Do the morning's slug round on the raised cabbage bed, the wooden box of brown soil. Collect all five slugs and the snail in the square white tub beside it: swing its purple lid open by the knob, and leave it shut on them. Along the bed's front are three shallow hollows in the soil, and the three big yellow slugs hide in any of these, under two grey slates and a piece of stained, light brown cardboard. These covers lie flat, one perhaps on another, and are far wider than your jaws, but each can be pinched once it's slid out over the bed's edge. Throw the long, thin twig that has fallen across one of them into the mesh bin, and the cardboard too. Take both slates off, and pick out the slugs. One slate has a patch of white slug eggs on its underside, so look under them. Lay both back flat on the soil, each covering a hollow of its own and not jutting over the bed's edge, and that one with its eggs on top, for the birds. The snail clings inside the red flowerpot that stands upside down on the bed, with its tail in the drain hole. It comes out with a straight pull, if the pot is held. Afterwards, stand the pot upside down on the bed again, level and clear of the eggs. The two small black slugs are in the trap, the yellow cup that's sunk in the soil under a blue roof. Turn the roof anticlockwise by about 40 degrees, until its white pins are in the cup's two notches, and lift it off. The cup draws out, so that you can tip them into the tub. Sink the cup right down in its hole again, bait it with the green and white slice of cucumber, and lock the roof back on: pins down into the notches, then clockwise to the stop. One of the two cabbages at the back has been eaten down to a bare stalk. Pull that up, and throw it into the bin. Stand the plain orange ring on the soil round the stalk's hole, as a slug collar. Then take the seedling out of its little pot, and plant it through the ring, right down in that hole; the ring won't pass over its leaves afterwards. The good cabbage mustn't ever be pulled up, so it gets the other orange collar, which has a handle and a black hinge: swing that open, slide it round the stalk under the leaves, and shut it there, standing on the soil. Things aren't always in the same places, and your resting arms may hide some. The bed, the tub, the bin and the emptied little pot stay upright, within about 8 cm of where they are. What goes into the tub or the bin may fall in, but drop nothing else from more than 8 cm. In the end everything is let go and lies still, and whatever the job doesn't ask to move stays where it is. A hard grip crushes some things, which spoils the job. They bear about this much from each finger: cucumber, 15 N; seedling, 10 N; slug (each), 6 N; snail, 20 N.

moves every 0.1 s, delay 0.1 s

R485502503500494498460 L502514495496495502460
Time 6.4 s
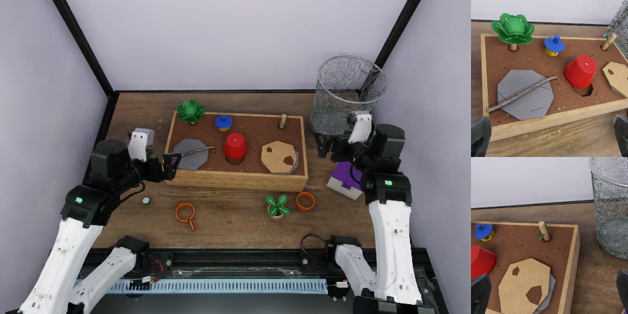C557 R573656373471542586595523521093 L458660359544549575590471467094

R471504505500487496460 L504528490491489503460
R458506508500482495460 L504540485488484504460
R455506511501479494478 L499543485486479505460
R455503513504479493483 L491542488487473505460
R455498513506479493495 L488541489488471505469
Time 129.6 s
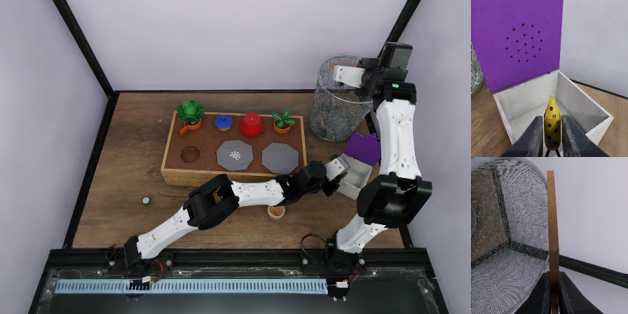C557 R600643423504549587502413549005 L599703368589524540542496409013

R501506501 L511494508504502498500
R500506501 L512495508504502498500
R500506501 L510498507504502499500
R500506501 L509500507504502499500
R500506501 L509498507504501499500
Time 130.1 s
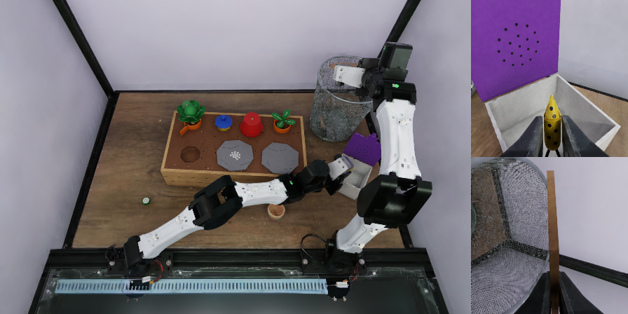C557 R600643423504549587502413549005 L602705370590523538540497408013

R500506501 L509495507504501499500
R500505501 L508495507504501499500
R500506501 L506493506504501499500
R500505501 L504492506504501498500
R500505500 L503491505504501498500
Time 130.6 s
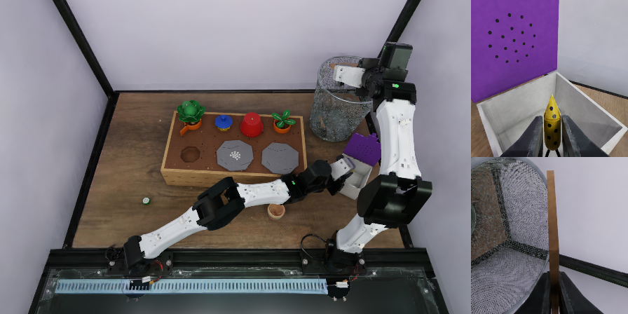C557 R600643423504549587502413549005 L605708371590524537539497408013

R500505500 L502489505504500498500
R500504500 L502488505504500498500
R500503500 L503488505504500498500
R500503500 L502489504503500498500
L501494503
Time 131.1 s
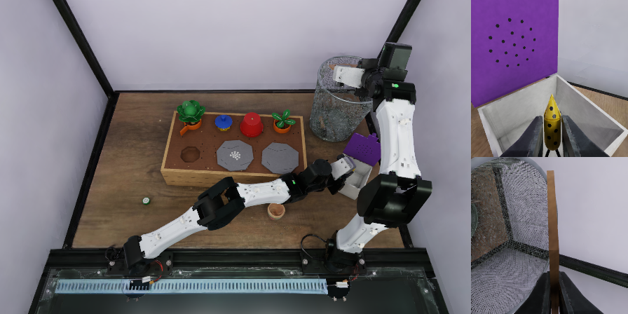C557 R600644423504549587502413549005 L605706371590522537538499408013

hold
hold
hold
hold
hold
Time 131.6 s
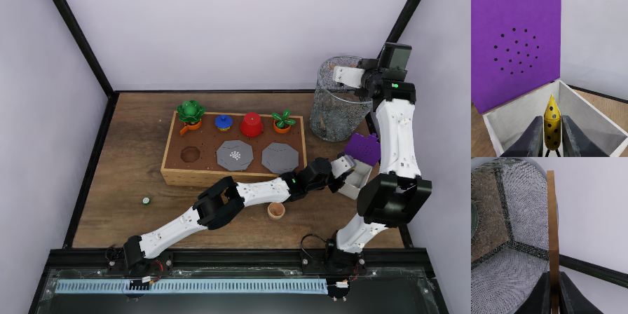C557 R600645423504550587502413550005 L605705372590521537538500408013

hold
hold
hold
hold
R500499500500500500540 L500500500500500500516
R500499500501500500540 L500500501500500500517
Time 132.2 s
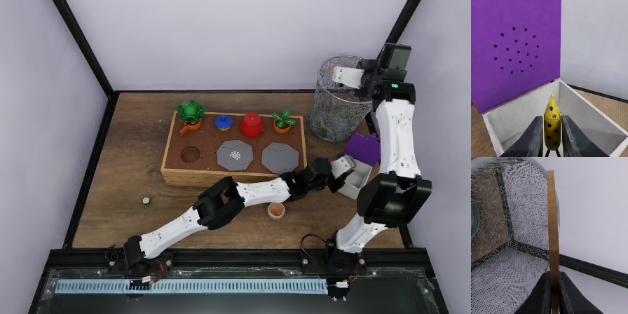C557 R600645423504550586503413550008 L605705372590521537538500408015

R500499500501500500540 L500500500500500500512
R500499500500500500514
R500496500501500500509 L489492505499497501540
R500495500 L479484509497495503540
R500495500 L468477513496492505540
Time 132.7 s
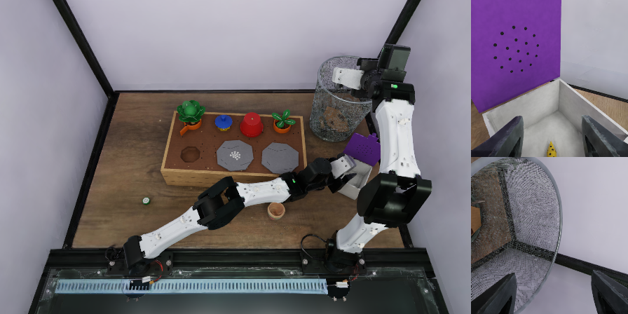C557 R600646423504551586503414551055 L605707372590523537538500408055

R500495500 L462458516495490504519
R501495500 L459440519496489502513
R500495500 L457438522496487501500
R501495500 L457447520495487502500
R500495500 L457460516493487505500
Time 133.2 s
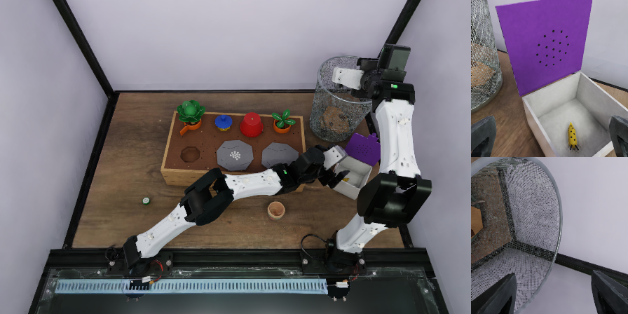C557 R600646423504551586503414551055 L593698377585530543545499411086

R500496500 L456469514492487507500
R500497500 L455471514492487507500
L452470514492487507500
L451467515493487507500
L449471515493487507500
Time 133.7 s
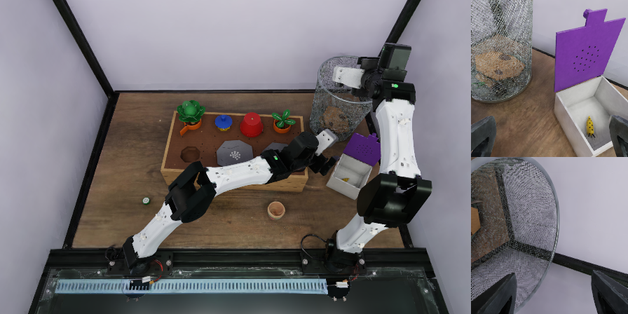C557 R600645423504550587503413550055 L581688382578539550555496417086

L448476514493487507500
L446486514493487507500
L444494514492487507500
L443499514493487507500
L444499515493487507500
